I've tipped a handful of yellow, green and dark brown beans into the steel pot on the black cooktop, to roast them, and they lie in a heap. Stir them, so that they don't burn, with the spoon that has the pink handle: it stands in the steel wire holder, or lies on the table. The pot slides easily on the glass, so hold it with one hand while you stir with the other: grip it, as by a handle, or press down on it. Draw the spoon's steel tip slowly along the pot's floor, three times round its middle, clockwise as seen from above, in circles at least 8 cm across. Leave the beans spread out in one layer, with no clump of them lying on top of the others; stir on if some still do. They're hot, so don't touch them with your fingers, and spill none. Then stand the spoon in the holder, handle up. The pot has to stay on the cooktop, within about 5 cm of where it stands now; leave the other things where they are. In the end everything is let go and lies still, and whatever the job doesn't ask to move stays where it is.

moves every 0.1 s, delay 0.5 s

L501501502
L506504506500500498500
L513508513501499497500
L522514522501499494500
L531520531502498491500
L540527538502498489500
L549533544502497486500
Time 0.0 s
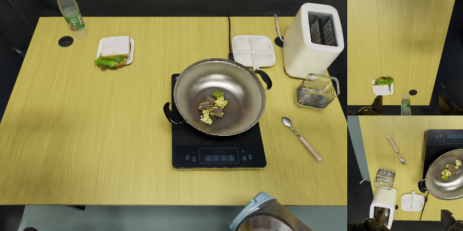C562 R589580326499589546400499500088 L406581329497588547400498498088

L558540548502497484500
L565546550502497482500
L571551549502497480500
L576556546501497479500
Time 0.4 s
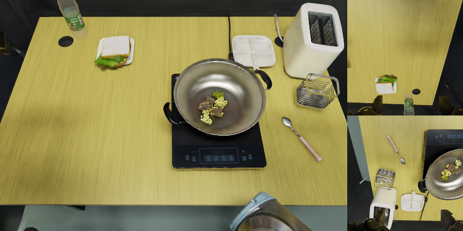C562 R589580326499589546400499500088 L411585335502588548400504496088

L580560541501497477500
L583563535500497476500
L584565527498498475500
L584566518497498475500
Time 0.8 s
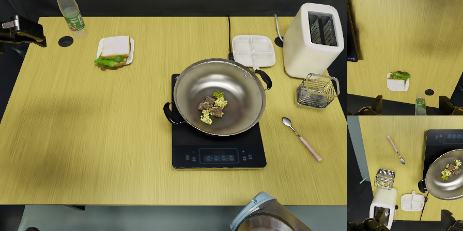C562 R589580326499589546400499500088 L423593345511586549401515494088

L582566509496499475500
L579565500495499475500
L575563491494500475500
L571560482493500475500
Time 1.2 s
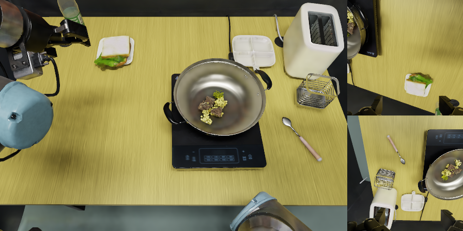C562 R589580326499589546400499500088 L444609357527582551407536492088

L565556474492501476500
L559551468492502477500
L552546463491502479500
L546541460491503480500
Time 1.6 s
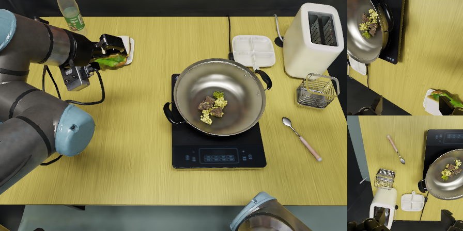C562 R589580326499589546400499500088 L464624359543576548417554489088

L539535458491503482500
L533530458491503483500
L528525459492503485500
L522520462492503487500
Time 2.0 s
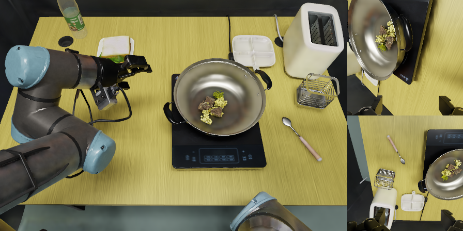C562 R589580326499589546400499500088 L479638353558569544429569486088

L518516467493503490500
L513512473494502492500
L509508480496502495500
L506505487497501496500
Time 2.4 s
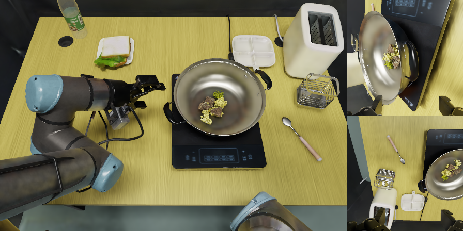C562 R589580326499589546400499500088 L488646344569562537439578482088

L504503492
L502502495
L501501497
hold
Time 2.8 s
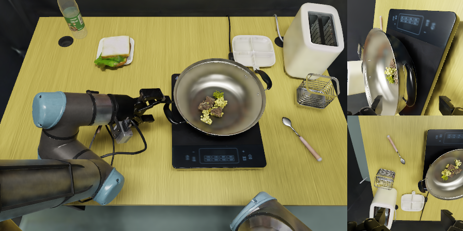C562 R589580326499589546400499500088 L492649336574558533446581479088

hold
hold
hold
hold
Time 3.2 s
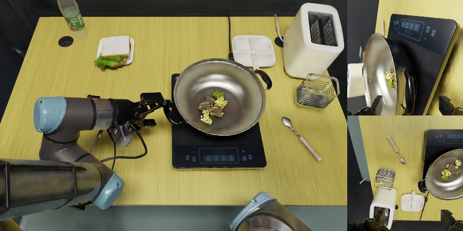C562 R589580326499589546400499500088 L493650334576557531447582478088

hold
R501501500
R503505501500503502500
R507510502499507504500
R512517504499512507500
R517525506498517510500
R522533506497522513500
R526540507497527516500
R529547506496531518500
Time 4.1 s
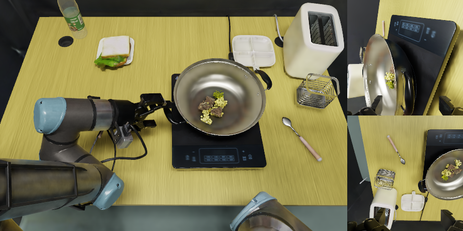C562 R589580326499589546400499501088 L493650334576557531447582478088

R532553505496535520500
R534559503495539522500
R535564501495542524500
R535568498494546525500
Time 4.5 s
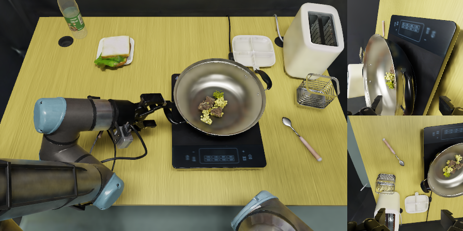C562 R593586327499589545401492514088 L493650334576557531447582478088

R534572496494548526500
R532575493493550527500
R530576490493552528500
R527577486493553529500
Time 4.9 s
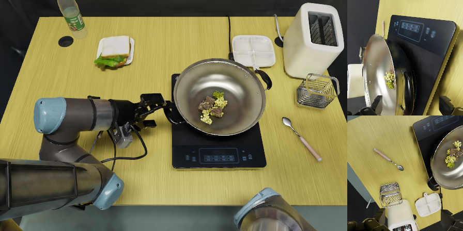C562 R601600329496590542414475545088 L493650334576557531447582478088

R524577484493554529500
R520576481492554529500
R516575480492554528500
R512572478492553528500
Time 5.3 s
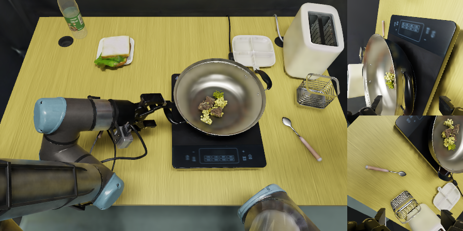C562 R609617328493591540446463575088 L493650334576557531447582478088

R508569478492552527500
R504565478492550526500
R500561478492548525500
R498556479492545524500
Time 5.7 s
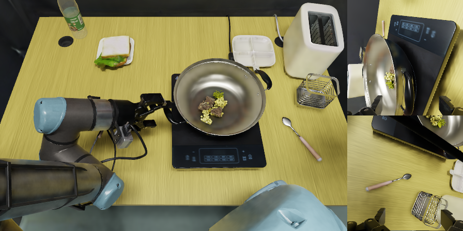C562 R615636324488591539494461592088 L493650334576557531447582478088

R495551480492542523500
R494545481493539521500
R493539483493535519500
R492533486494530517500
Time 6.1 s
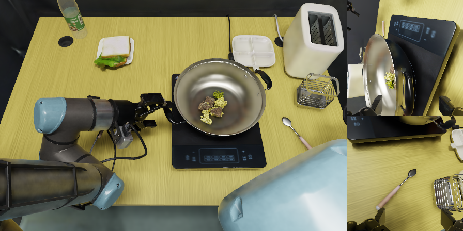C562 R617650319485591538536469588088 L493650334576557531447582478088

R493528488495525514500
R493522491496520511500
R495515493497514508500
R497510496498509505500
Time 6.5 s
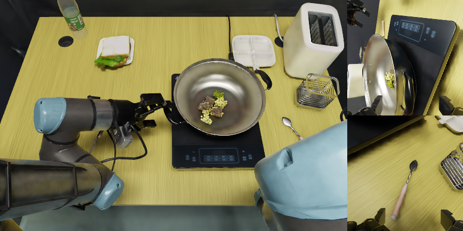C562 R616663314481590539569484571088 L493650334576557531447582478088

R498505498499505503500
R499503499500503501500
hold
hold
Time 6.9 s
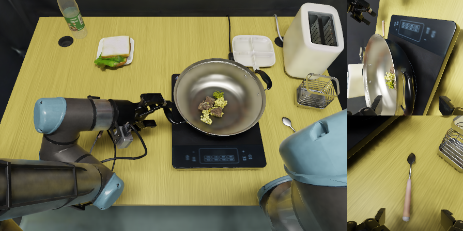C562 R614670311478589539585498552088 L493650334576557531447582478088

hold
hold
hold
hold
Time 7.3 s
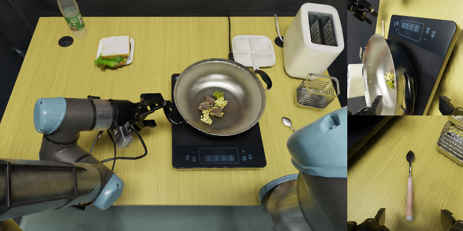C562 R614672310478589539587500549088 L493650334576557531447582478088

R499504501500500500460 L502501501500500500460
R498507503500500500460 L503502502500500500460
R497511504500500501460 L504503502500500500460
R497512504 L505504502
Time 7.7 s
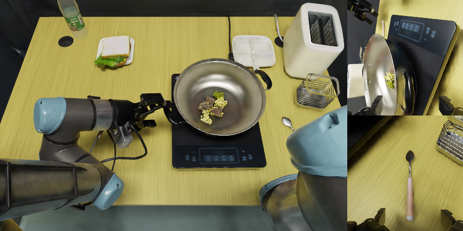C562 R614672310478589540588500548088 L493650334576557531447582478088

R496513504500500501472 L505504502500500501473
R497512504500500500488 L505504502500500501489
R497511504 L504504502
R497510503 L504504502
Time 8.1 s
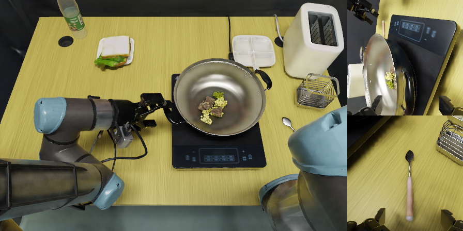C562 R614672311479589540588500548081 L493650334576557531447582478081

R497509503 L503504502
R497509503 L503504501
R497508503 L503503501
R498507502 L503503501
